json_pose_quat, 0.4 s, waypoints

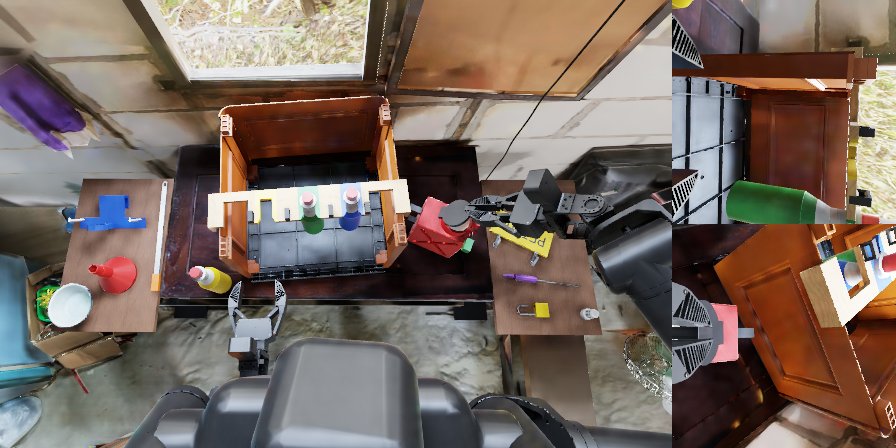R 407 -300 273, 29 63 -72, 91 -42 -1, 10. L 266 189 161, 98 4 -18, 4 -100 2, 80. Camera 150 -1 1049, 28 1 -96, 0 -100 -1
{"right": {"position": [0.407, -0.300, 0.273], "rotation": [0.205, -0.783, -0.497, -0.313], "gripper": 0.010}, "left": {"position": [0.266, 0.189, 0.161], "rotation": [0.005, -0.769, -0.022, -0.639], "gripper": 0.080}}

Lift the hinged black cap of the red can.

{"right": {"position": [0.425, -0.259, 0.284], "rotation": [0.076, -0.833, -0.535, -0.118], "gripper": 0.000}, "left": {"position": [0.241, 0.293, 0.105], "rotation": [0.103, -0.804, -0.121, -0.573]}}
